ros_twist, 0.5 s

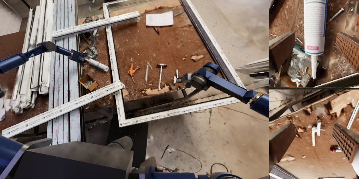R 498 -428 159, 25 1 -97, 0 100 1, 58. L 663 391 81, 32 -28 -90, -86 30 -40, 63. Camera 142 -175 874, 34 12 -93, 14 -99 -7

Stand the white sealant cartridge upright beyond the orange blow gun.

right_twist: {linear: {x: 0.000, y: 0.000, z: 0.000}, angular: {x: 0.00, y: 0.00, z: 0.00}}
right_gripper: {position: 0.058}
left_twist: {linear: {x: 0.007, y: -0.014, z: -0.019}, angular: {x: 0.00, y: -0.01, z: -0.01}}
left_gripper: {position: 0.064}
